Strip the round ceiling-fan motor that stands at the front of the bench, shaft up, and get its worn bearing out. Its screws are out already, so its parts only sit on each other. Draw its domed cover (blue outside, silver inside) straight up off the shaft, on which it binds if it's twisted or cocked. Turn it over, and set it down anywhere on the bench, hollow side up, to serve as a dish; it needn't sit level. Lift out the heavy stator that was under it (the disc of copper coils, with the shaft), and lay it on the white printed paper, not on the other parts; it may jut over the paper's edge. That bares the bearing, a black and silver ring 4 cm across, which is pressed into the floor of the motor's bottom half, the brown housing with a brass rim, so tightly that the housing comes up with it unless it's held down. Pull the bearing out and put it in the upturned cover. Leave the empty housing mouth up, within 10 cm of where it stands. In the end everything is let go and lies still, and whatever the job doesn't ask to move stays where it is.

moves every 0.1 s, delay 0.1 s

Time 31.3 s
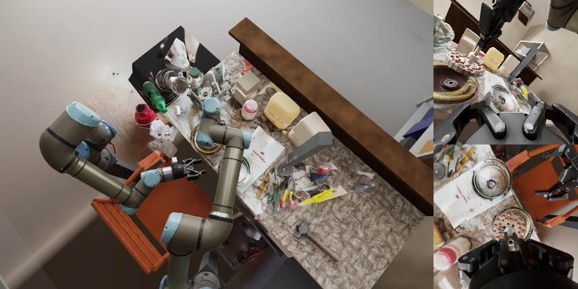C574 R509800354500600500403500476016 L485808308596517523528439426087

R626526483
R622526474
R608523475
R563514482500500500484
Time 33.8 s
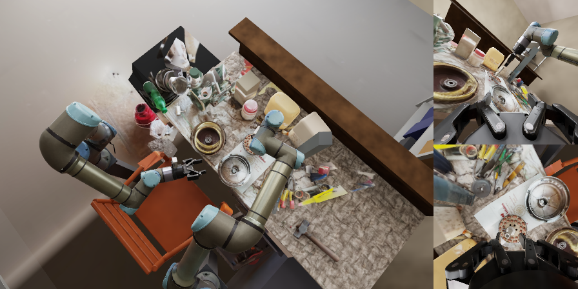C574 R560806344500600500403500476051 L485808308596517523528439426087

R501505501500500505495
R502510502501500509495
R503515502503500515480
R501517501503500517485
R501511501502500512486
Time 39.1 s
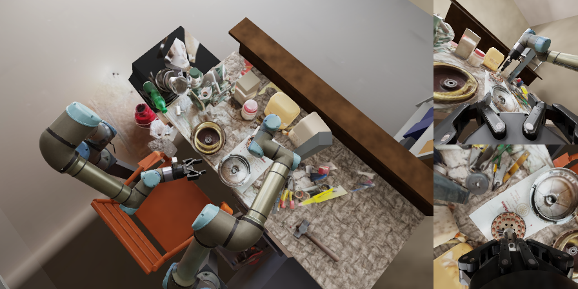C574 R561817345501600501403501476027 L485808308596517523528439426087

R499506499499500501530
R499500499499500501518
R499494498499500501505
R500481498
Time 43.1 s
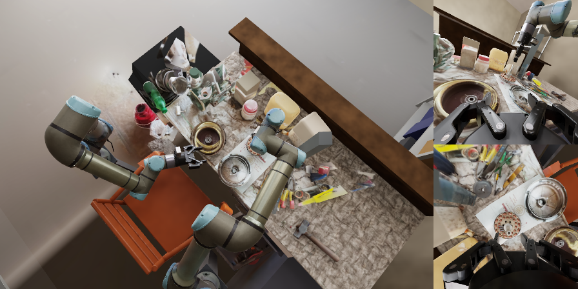C574 R560802345500600500403500476057 L484820332594526523530472409087

L485527554520507512500
L484524546516506510500
L486519536513504508500
L490512522508503505500
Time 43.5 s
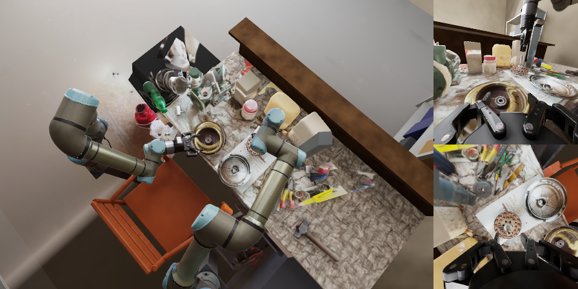C574 R560802345500600500403500476057 L479828349592533522525496403087

L495506511504501503500
L498502504
hold
hold
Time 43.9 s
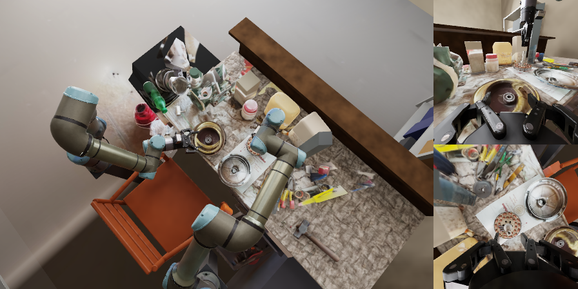C574 R560802345500600500403500476057 L477830352591534523524500403087

hold
R479509507
R426532523
R359560535
R387546525
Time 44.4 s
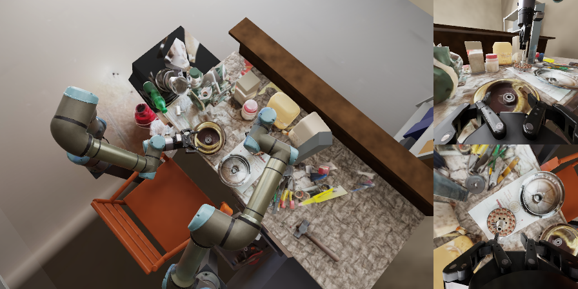C574 R538812352500600500403500476057 L478830352591534523524500403087

R375551514
R374551503
R388544501
R436525495
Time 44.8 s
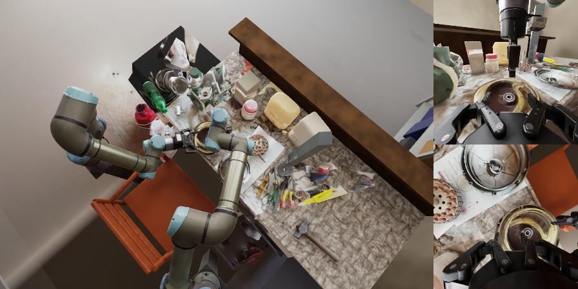C574 R492831355500600500403500476057 L478830352591534523524500403087

R479508498
R482507498
hold
hold
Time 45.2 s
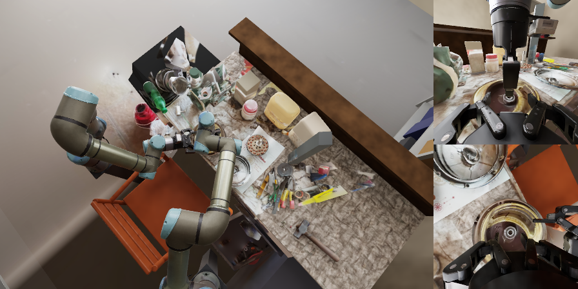C574 R487833354500600500403500476057 L478830352591534523524500403087

hold
R499505499 L501502499
R497509498 L501505498
R497513498 L501507498
R497514499 L501508497
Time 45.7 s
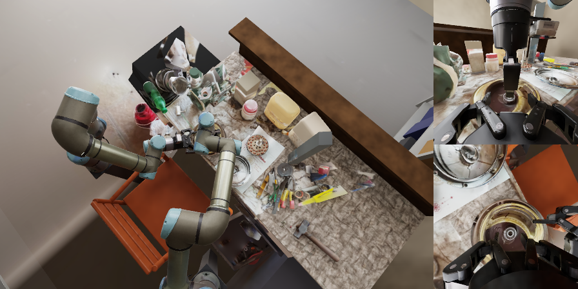C574 R487835354500600500403500476057 L478831352591534523524500403087

R499514500 L500507498
R499514499 L500507498
R499512499 L499505499
R499510499 L500504499
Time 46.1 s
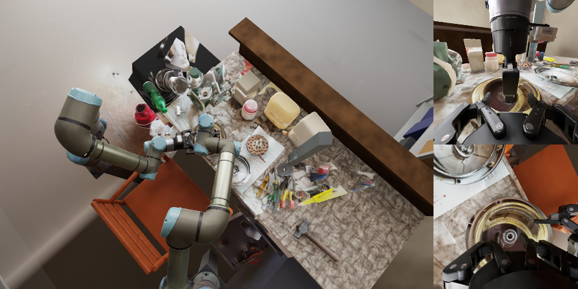C574 R487840354500600500403500476057 L478833352591534523524500403087

R499507500 L499502500
R499505500 L499502500
R499504500500500500460 L498502500
R499503500500500500460 L498502500
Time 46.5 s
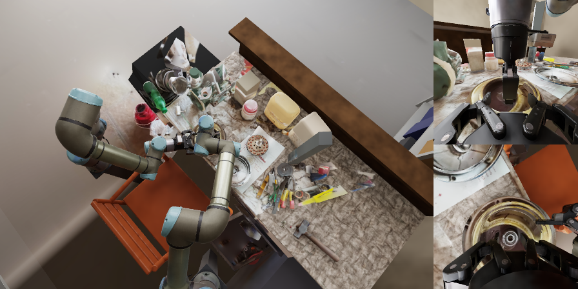C574 R487842354500600500403500476055 L478833351591534523524500403087

R499502500500500500460 L498502500
R499500500500500500461 L498502500
R499500500500500500461 L498502500
R499501500500500500461 L498502500
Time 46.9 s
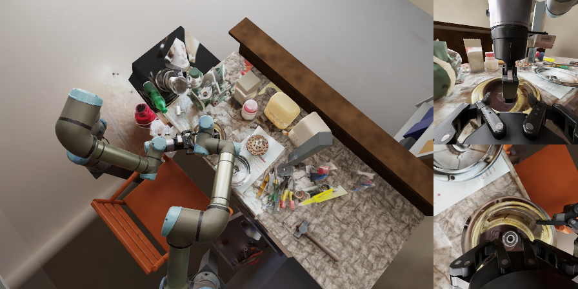C574 R487843354500600500403500476040 L478833351591534523524500403087

R499499500 L498502500
R499496500 L498502500
R499494500 L498502500
R499491500 L498502500
R499487500 L498502500
R499484501 L499502500
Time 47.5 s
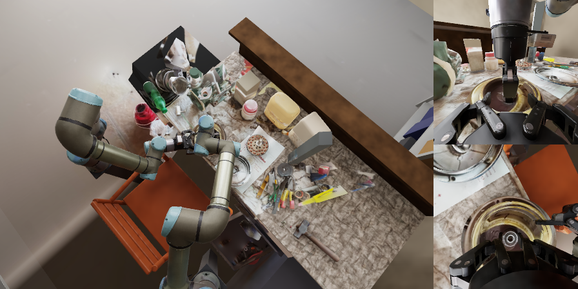C574 R487842353500600499403500476040 L478833351591534523524500403087

R499482502 L499502500
R500481502 L499502500
R500480501 L492491498
R500478501 L487480497
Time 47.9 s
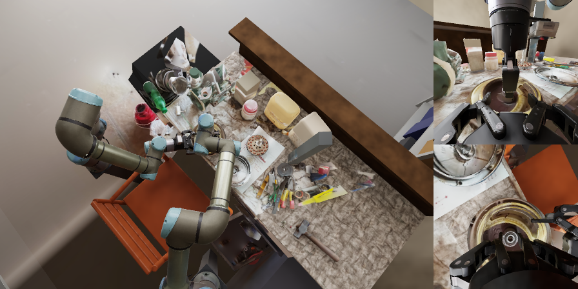C574 R486836354500600500403500476040 L478833351591534523524500403087

R499471501 L473468493
R499466500 L464464490
R499462501 L459463488
R499463501 L462464489
